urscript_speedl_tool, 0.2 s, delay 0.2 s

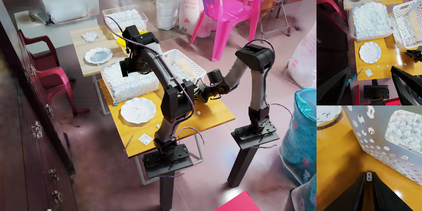R 192 975 999, -72 64 27, 36 2 93, 16. L -96 672 845, -16 88 45, 95 1 31, 90. Camera 991, 0 72 69, 100 1 0

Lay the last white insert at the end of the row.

speedl(in_tool([0.003, 0.001, 0.000, 0.00, 0.02, 0.01]), a=5) # right
rq_move(243) # right
speedl(in_tool([0.000, 0.000, 0.000, 0.00, 0.00, 0.00]), a=5) # left
rq_move(0) # left
